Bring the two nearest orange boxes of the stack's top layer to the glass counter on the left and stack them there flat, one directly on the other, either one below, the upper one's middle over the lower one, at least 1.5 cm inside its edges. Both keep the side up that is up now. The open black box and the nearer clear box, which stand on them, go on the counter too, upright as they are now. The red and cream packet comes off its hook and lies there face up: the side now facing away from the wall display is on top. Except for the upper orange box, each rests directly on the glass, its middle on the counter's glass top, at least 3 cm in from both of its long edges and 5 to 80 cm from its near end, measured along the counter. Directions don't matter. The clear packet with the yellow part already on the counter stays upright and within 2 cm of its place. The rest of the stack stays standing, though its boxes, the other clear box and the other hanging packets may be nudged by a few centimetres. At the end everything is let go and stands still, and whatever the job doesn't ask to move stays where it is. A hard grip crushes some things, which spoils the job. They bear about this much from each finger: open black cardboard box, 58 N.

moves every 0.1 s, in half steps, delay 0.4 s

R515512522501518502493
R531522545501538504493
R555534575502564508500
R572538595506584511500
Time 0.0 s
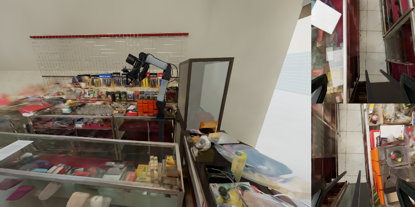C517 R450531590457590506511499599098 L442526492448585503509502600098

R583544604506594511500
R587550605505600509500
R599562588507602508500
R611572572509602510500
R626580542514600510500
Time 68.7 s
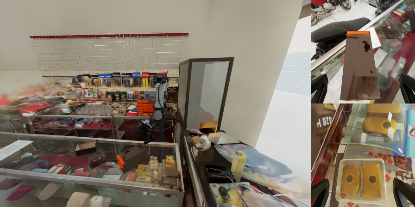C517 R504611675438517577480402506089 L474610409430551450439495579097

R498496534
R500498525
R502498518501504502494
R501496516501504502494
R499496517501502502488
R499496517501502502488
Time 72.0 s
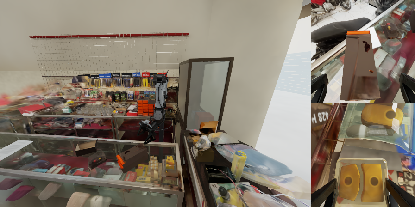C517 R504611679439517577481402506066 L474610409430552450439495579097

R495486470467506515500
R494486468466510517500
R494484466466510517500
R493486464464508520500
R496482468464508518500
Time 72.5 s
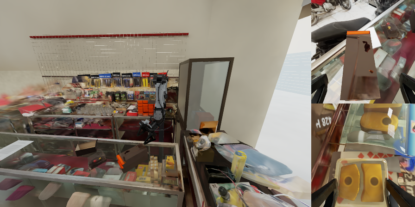C517 R503611675438523575483403515066 L474610409430552450439495579097

R497482465464506518500
R499470477469500516500
R503460491477494514500
R502460487478494511500
R499460484480494509500
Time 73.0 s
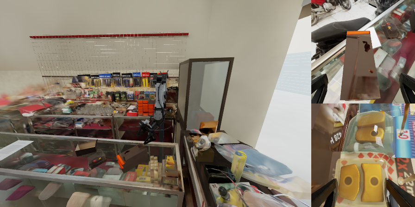C517 R501608667437535570491408538066 L474610409430552450439495579097

R490472469485508507500
R480484464489520506500
R478492463489532506500
R476496470486538509500
R479494481487540506500
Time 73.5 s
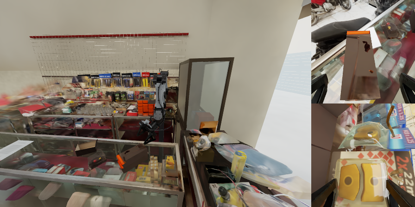C517 R501604659433544559496418557066 L474610409430552450439495579097

R485492486485542507500
R491494486481544500500
R495496485479544494500
R496486493483542493500
R498476501489542491500
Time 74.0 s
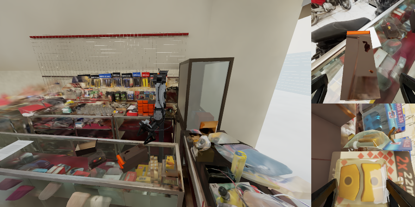C517 R496603651446547570506420559066 L474610409430552450439495579097

R496468501492544488500
R495458504497546482500
R496450495502548479500
R498442486505548475500
R511448474509536481500
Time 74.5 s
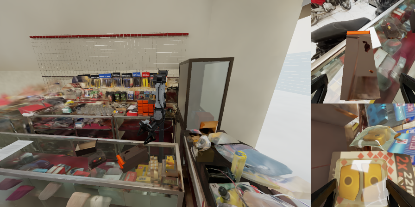C517 R493603647467561572512427567066 L474610409430552450439495579097

R522456464507526489500
R526462483511522496500
R515466502513518502500
R507478510511514503500
R505482509508510504500
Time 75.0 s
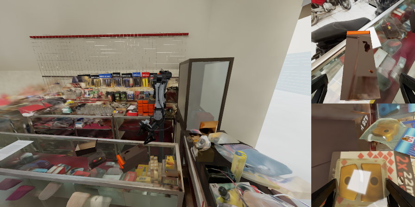C517 R492600638492571570509430571066 L474610409430552450439495579097

R502482508508510506500
R500482508508508506500
R500484508508508504500
R500488506505504503500
R499490504
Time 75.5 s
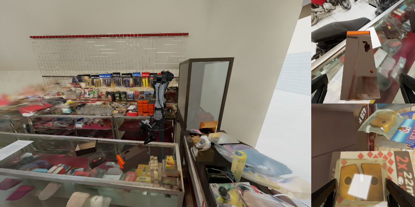C517 R494597637496569573512428568066 L474610409430552450439495579097

R497492505
R497494505
R499496503
hold
hold
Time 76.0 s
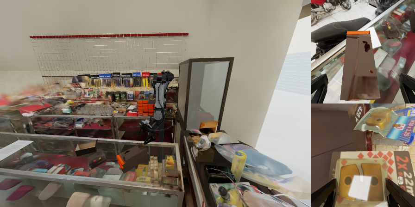C517 R494596638497567575515426566066 L474610409430552450439495579097

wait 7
R496498501
R496498501
hold
R488450508509508514500
R477400514515516529500
R455356504518526551500
R442342489515534562500
R412380459496522566500
R389418441481508567500
R374464424468490558500
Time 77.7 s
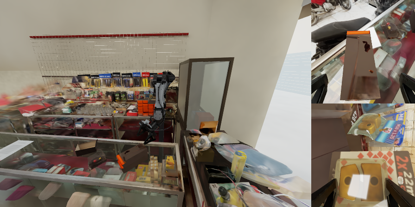C517 R491584638493563577523426563066 L474610409430552450439495579097

R364494415459478551500
R357508406455466543500
R354514397454460540500
R361520384456456533500
R369518371459454530500
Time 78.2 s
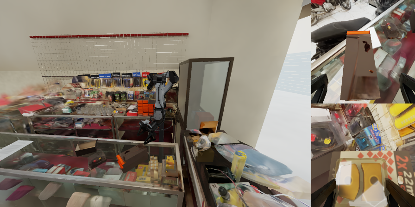C517 R470565627470563572543442569066 L474610409430552450439495579097

R394538357459452517500
R412556347463452508500
R433564341468454499500
R448570336473456494500
R455560336477458493500
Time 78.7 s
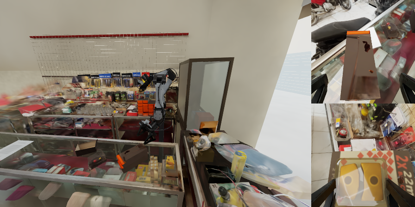C517 R441567602436568536523472593066 L474610409430552450439495579097

R453548339482460495500
R455548338484460495500
R453542339484460495500
R456542340486460494500
R462544338487458493500
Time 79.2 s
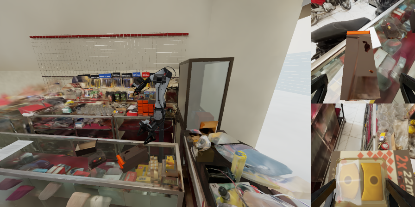C517 R427575568428570503490486598066 L474610409430552450439495579097

R471548335489456493500
R477550333490456495500
R487552332492456494500
R498554333494456494500
R509556334494456494500
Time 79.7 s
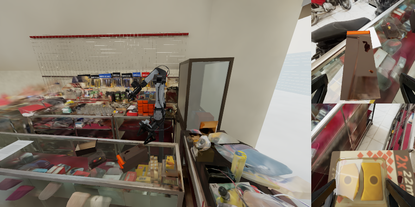C517 R418583535433571476460492591066 L474610409430552450439495579097

R515556334496456493500
R526560335498458494500
R533562337498458494500
R548568345501460491500
R556574350503462491500
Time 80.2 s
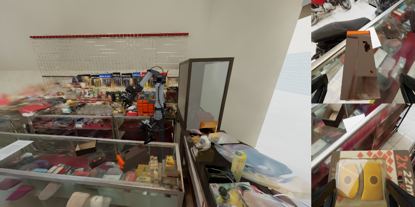C517 R417593501446571455435498576066 L474610409430552450439495579097

R563574352503464491500
R567576353504464492500
R568574355504464492500
R566574356505464494500
R563576361505466494500
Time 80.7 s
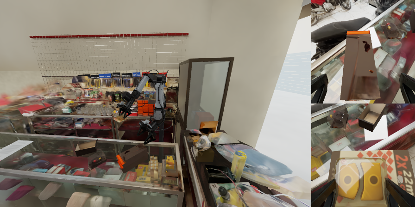C517 R423603471460573444418500558066 L474610409430552450439495579097

R562582365505468494500
R547596395503476495500
R534610422503484495500
R518620457505492494500
R508620472505500496500
